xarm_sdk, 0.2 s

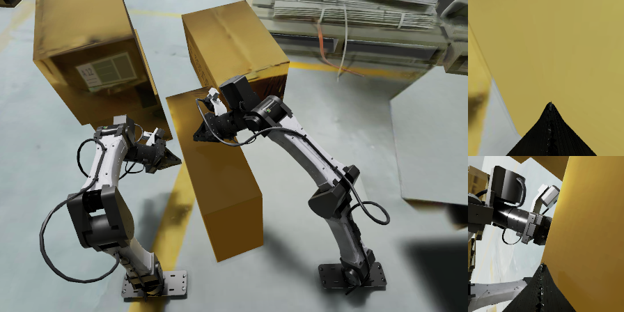R 330 148 334, 7 83 -55, 42 -52 -74, 0. L 333 227 207, 15 -76 -63, 10 -62 78, 0. Camera -140 49 940, 55 0 -83, -4 -100 -2
right.set_servo_cartesian([330.0, 148.3, 334.4, -126.4, -22.8, 10.9])
right.set_gripper_position(0)
left.set_servo_cartesian([332.7, 227.3, 207.4, 129.0, -0.9, 10.1])
left.set_gripper_position(0)

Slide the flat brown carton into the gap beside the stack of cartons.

right.set_servo_cartesian([328.5, 146.8, 339.5, -126.1, -23.0, 10.7])
right.set_gripper_position(2)
left.set_servo_cartesian([329.3, 225.0, 214.3, 127.9, -1.1, 10.0])
